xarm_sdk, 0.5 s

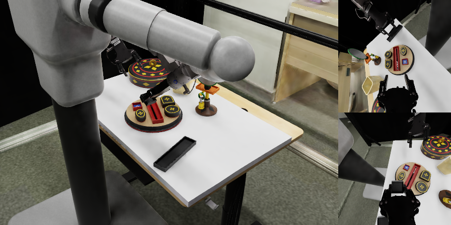R 229 -69 156, -20 68 -71, 98 14 -13, 41. L 302 150 154, 6 -74 -67, -81 35 -46, 60. Camera -359 -932 783, 51 66 -55, 79 -61 0
right.set_servo_cartesian([228.6, -68.6, 155.8, -169.3, -43.7, 90.8])
right.set_gripper_position(502)
left.set_servo_cartesian([302.2, 149.7, 154.5, -145.5, -35.4, -135.0])
left.set_gripper_position(726)

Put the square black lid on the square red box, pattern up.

right.set_servo_cartesian([259.6, -37.9, 219.9, -153.4, -56.4, 71.0])
right.set_gripper_position(0)
left.set_servo_cartesian([288.3, 104.0, 196.0, -123.4, -39.0, -148.5])
left.set_gripper_position(734)
